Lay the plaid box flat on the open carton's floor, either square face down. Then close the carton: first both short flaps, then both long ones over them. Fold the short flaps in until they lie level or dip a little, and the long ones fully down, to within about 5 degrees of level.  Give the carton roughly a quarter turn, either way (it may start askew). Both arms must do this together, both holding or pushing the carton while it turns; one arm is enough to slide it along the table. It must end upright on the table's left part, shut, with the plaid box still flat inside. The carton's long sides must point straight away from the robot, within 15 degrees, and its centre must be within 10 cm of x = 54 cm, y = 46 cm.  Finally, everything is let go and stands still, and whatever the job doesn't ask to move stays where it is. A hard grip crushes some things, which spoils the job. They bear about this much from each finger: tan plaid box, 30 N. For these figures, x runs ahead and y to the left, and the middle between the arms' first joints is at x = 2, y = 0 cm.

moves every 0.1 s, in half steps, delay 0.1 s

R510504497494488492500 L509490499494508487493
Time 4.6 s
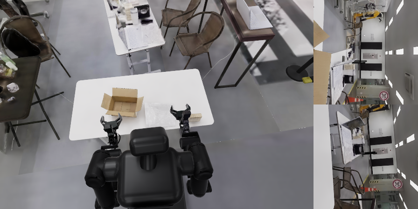C562 R536771398484506599598509515107e555763258 L413768378481495598598499518107e432761240

R519508494489476482500 L520480498487516476493
R532504492489472477500e616476513 L521468495488520475487e440486479
R530506492488472479500e619468518 L519468494488520473491e423486484
R530508492489472477495 L523470493485522476487
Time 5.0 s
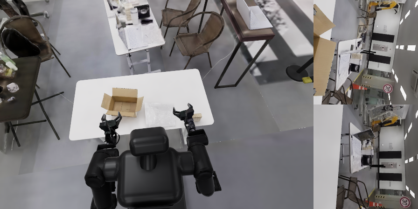C562 R539773397469516594595500531107e568760260 L417764378493506600598482508096e427760238

R527508490489472477495 L521470495486520474491
R530506493489472477494 L518468496488520475487e440490507
R530506493488470479500 L518470498488518475491e430488512
R532506494488472479500 L520472498487520476487
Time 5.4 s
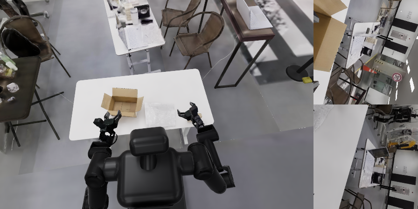C562 R544775395453530583585489552101e585753264 L422760377511517598592462496082e416758238

R532508494489472477500 L522474497488520475491
R529508495489472477495 L518476498488518475490
R531508496488472479495 L520478498488518475494e459496528
R529506495488472479494 L519482500488518475500e458494530
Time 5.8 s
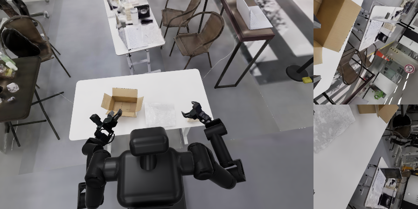C562 R549777393442545568569483570098e597745270 L428755376530523593581443488069e409757243

R531506496489472477500 L522490499485518476500
R530508493489472477500 L523490500486518474500
R530508493488472479500 L526490498488518475500
R527508495488472479500 L526494498486518474500
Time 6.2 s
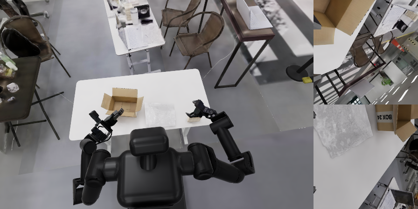C562 R555779391438559551550480584094e606736278 L435753375547524585566426484067e402757249

R529508495490472480500 L528498497486518474500
R527508495488472479494 L530500498486520474500
R530508493488472479494 L533500497485520471500
R529506495490472480494 L530500498486518472500
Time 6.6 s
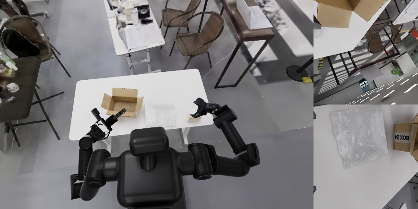C562 R561781389439572532528482594091e610728287 L442752373564521574547413485067e398757255

R529508495488472479500 L533500497486520474500
R527506495488472479500 L533500497486520474500
R528504497490472480500 L533500497486520474500
R516502501494484487500 L520500498491512484500
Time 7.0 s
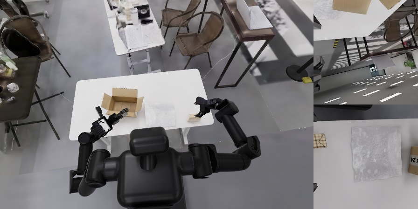C562 R566783387446583513505488599087e611724295 L449752372577514562526404489067e395756261

R514502503495486490495 L515500499492510487500
R517504495492482487495 L520498496491512482500
R516504497494484487500 L522500499491512482500
R508500501498490495500 L513500500495506490500
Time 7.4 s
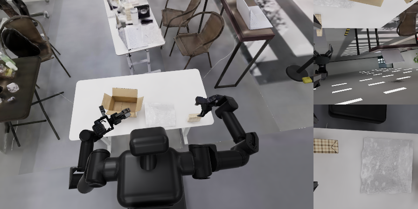C562 R570783386453588502492493599083e610724300 L453751371584508554513401494067e393756265

R506502500498492495500 L508500501496506492500
R509504499494490492500 L511498498495508490500
R510502497494488492500 L515500499493508489500
R511502499496488492500 L515500499493508489500
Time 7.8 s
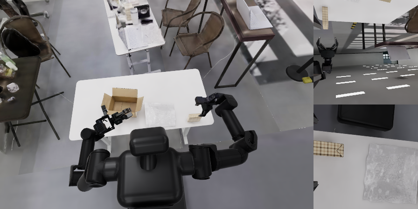C562 R572784385458591496484497599083e609724303 L455751371587503550505400497067e393756267

R509502499496490492500 L513500498495508490500
R504502499497494497500 L506500500498504495500
hold
hold
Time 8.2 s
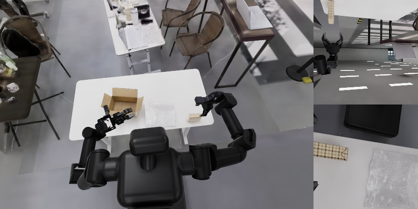C562 R574784385462592492478500598083e608724305 L457751370589500546500400500067e393756270

hold
hold
R494530494500514500489
R488558485500528500489
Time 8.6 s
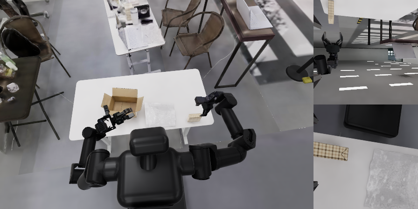C562 R573785385462592493480500598081e608725305 L457751370589500546500400500067e393756270

R490552480498520499493
R490542486498508499489
R488538498500504500490
R484540497499502502493
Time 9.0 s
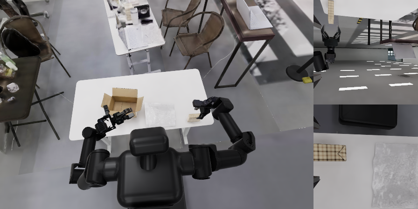C562 R571795383461592497492500600068e608727301 L457751370589500546500400500067e393756270

R491524497
R494518498500502500490
R494520500501502498490
R492522497498500499494
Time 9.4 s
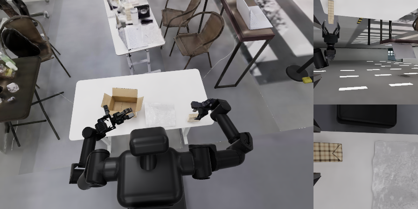C562 R569799383461592498493500600059e606730302 L457751370589500546500400500067e393756270

R492518497
R494514500
R494514500
R496514501
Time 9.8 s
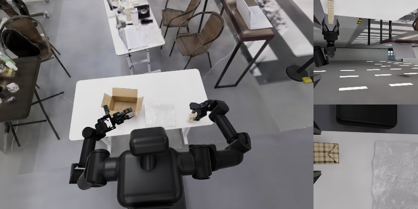C562 R568803382461592496493501600055e605731302 L457751370589500546500400500067e393756270

R496512501
R497506501
hold
hold
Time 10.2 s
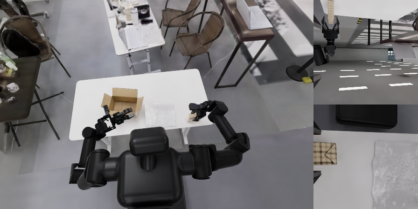C562 R567805382461592496493501600055e604732302 L457751370589500546500400500067e393756270

hold
R501500503502500501493
R500500500502500501493
R500500500500500500486
R500500500500500500486
R502500501500500500486
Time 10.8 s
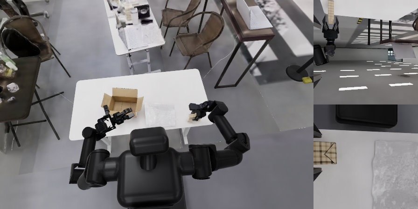C562 R567805383461592497493500600043e604732302 L457751370589500546500400500067e393756270

R500500500500500500486
R500500500500500500486
R500500500500500500487
R500500500500500500490
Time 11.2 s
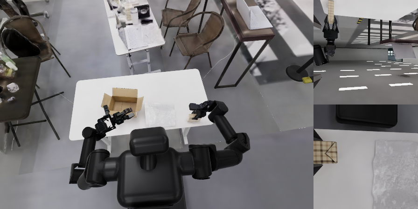C562 R567805383461592497493500600027e604732302 L457751370589500546500400500067e393756270

R500500500500500500494
R500500500500500500495
hold
hold
R500500500500500500506
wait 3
R490460499494506504500
R480420497489510509500
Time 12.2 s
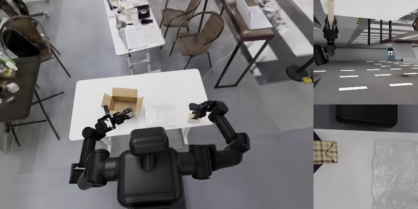C562 R567805383461592497493500600023e604732302 L457751370589500546500400500067e393756270

R476412502485514514500
R472424503479520518500
R467434503478522520500
R465436505478520520500
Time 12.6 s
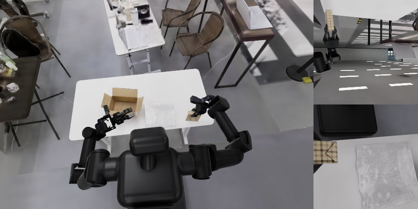C562 R562790381451587490504514599023e605730303 L457751370589500546500400500067e393756270

R461444503478520520500
R456448506478520520500
R451456502476520519500e492496523
R448460503478520520500e492496523
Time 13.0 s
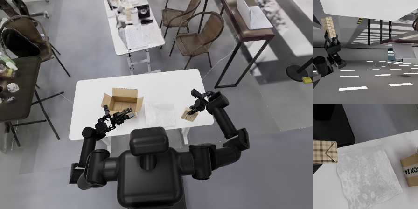C562 R553778381436575483516535592023e603731307 L457751370589500546500400500067e393756270

R450468504477520517500
R444472504476522519500
R440472507478522520500
R441472505478520520500
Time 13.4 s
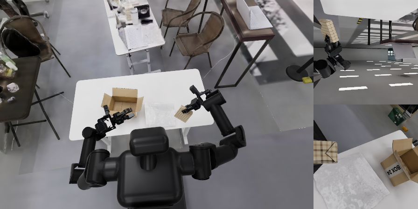C562 R542772381423562482524554581023e599733311 L457751370589500546500400500067e393756270

R441472505478520520500
R441472505478522520500
R441472505476522521500
R442474503476520521500e463528510
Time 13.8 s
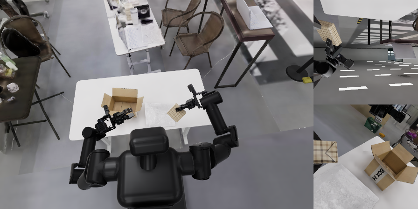C562 R530767382413547486527570566023e592739314 L457751370589500546500400500067e393756270

R441476505476520521500e457530508
R445476506476522519500
R443474506478522522500
R447474505476522521500
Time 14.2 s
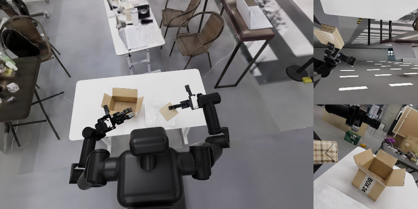C562 R517763382406532492525584548023e584745316 L457751370589500546500400500067e393756270

R449478506474524521500
R444478504471524522500
R442478503471524524500
R444478504471524522500
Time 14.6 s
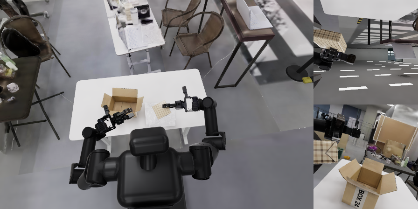C562 R506758383402519502519594530023e579749314 L457751370589500546500400500067e393756270

R467488503482514515500e509510474
R473496499485510512500e531500473
R469496498485512507500
R461498491484510509500
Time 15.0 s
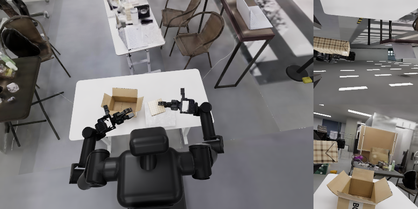C562 R498754384401508513510598515023e577753309 L457751370589500546500400500067e393756270

R477498494491506507500
R482496496494506506500
R481494500492506506500e501506484
R482494498492506506500e501504485
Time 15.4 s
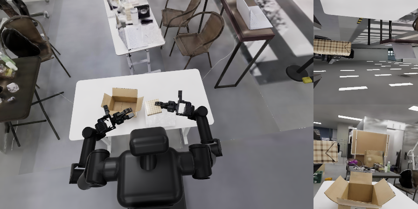C562 R493753384402504518505600507023e575756304 L457751370589500546500400500067e393756270

R484496497494504504500
R484496497494504504500
R484496499494504504500
R485496499494504506500
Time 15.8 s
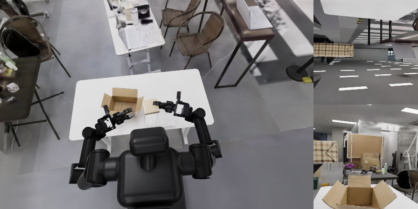C562 R490752384402502522502600503023e574757302 L457751370589500546500400500067e393756270

R490496499494504504500
R494498498
hold
hold
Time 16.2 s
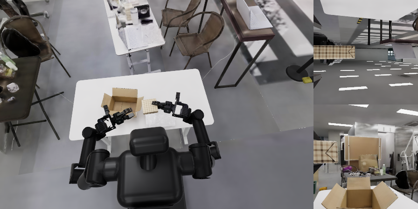C562 R488751384403500524500600500023e573758300 L457751370589500546500400500067e393756270

hold
L526500515
L551498530
L552496527
L548496525501502498494
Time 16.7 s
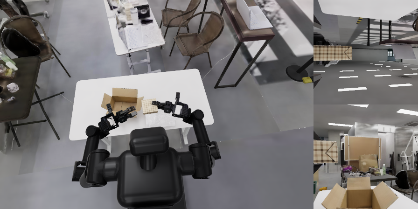C562 R488751384403500524500600500023e572758300 L463751374589500546500400500067e396758273

L547498525498502499494
L543498521500502500494
L534498518501500498492
L529498514501500498493
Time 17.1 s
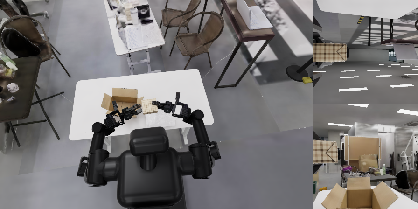C562 R488751384403500524500600500023e572758300 L472751379589500546500400500060e401760279

L524498510
L520498509
L516500508
L514500507
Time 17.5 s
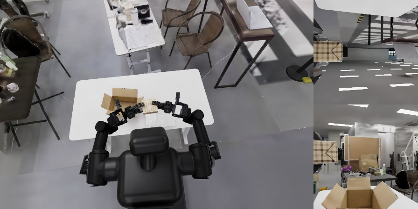C562 R488751384403500524500600500023e572758300 L476751381589500546500400500055e404761281

L509500505
L509500505
L513500506
L513500505
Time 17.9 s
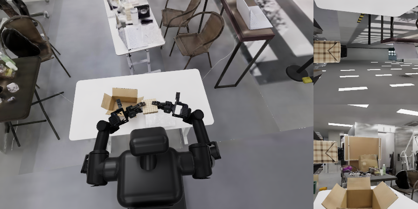C562 R488751384403500524500600500023e572758300 L478751382589500546500400500055e405761282

L508500503500500500494
L502500501500500500494
L500500500500500500488
L500500500500500500488
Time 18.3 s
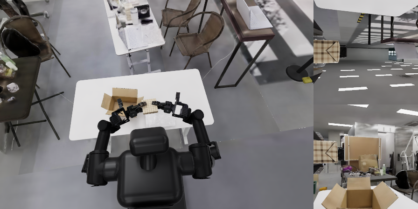C562 R488751384403500524500600500023e572758300 L479751382589500546500400500050e406762283

L500500500500500500488
L500500500500500500488
L500500500500500500488
L500500500500500500488
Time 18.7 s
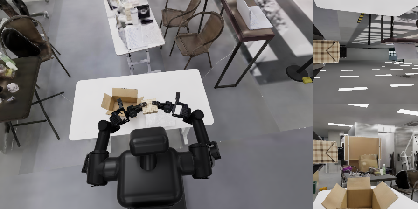C562 R488751384403500524500600500023e572758300 L479751382589500546500400500032e406762283

L500500500500500500488
L500500500500500500494
L500500500500500500494
L500500500500500500494
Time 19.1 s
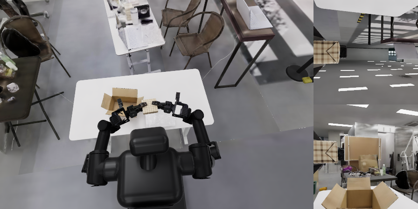C562 R488751384403500524500600500023e572758300 L479751382589500546500400500030e406762283

L500500500500500500504
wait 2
R500502500500500500539
R500502500500500500539
R501500498500500500529
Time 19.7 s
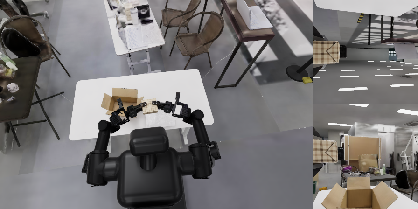C562 R488751384403500524500600500042e572758300 L479751382589500546500400500030e406762283

R500500500500500500510
hold
hold
hold
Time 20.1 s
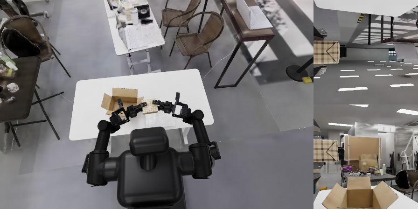C562 R488751384403500524500600500061e573758300 L479751382589500546500400500030e405761283

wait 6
R528500493 L488500498
R558500486 L473500497
R545516499498500487493 L454502516499502515500
R514528509495500477493 L442506533497506527500
R499518508496500482491 L457496532502504520500
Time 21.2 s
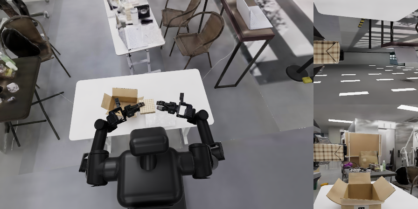C562 R495753383403506524506600499058e578756299 L473752384590506544506400501030e401759285

R493518508496500482486 L459498532501504522500
R485526512495500477486 L453504537498506531500
R486518510498500482490 L455496537500504523500
R486516510496500482486 L458498534500506523500
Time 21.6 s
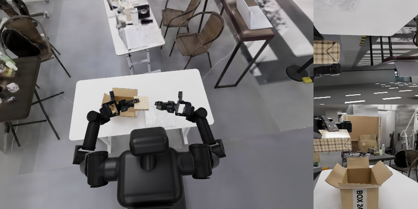C562 R494758385405520524519598495043e579755302 L464752390589521541523403502030e393752294

R483524511494500475488 L450506540498506531500
R485516507498498482492 L457496538500504523500
R481516506498498482490 L460504535500506523500
R480528510494500475491 L451518536500508532500
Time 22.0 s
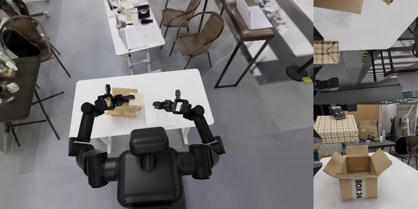C562 R491761387408533522532594492030e578754306 L455752397585536538539408500030e389744304

R481514506496500482494 L459508532500504523500
R479512505495498483491 L464514530500504523500
R477522507493500477492 L457534532498506531500
R479514505498500482495 L467518527498504523500
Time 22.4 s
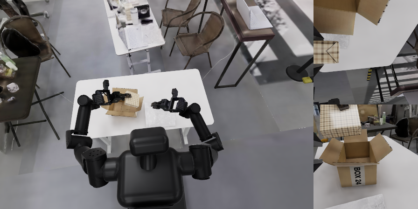C562 R487767389416550521548587487018e576753310 L446758403577555533559419499030e387734314

R480512504499498485493 L473520524500504519500
R483518507496500482494 L469536523500506525500e498458531
R479514505496500482500 L469528523498504523500e495456528
R489508502498500489500 L478514514499502515500
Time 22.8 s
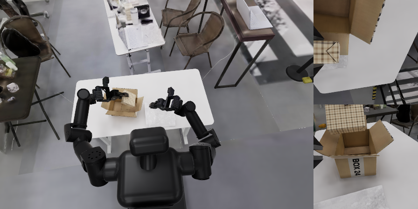C562 R483771390423561519559579485009e572752315 L439764408567567530571430497030e388727321

R490506503498498493495 L486514510499502510500
R492510504497500490495 L484520509500502513500
R490508503497500490500 L488516511501504511500
R491506501498500493500 L491512507499504508500e494474511
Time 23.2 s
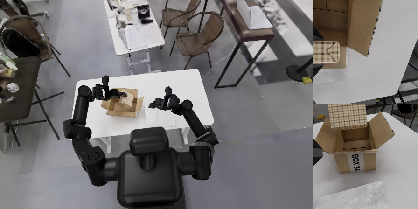C562 R482773391428567518565575484000e570752317 L435768411561574529578437496030e388723324

R493506502498500493500 L491508507500502506500e493474508
R495506502498500493500 L485512506499500510500
R495504502 L487512506499500508500
R495506502499500496500 L494510506500502506500
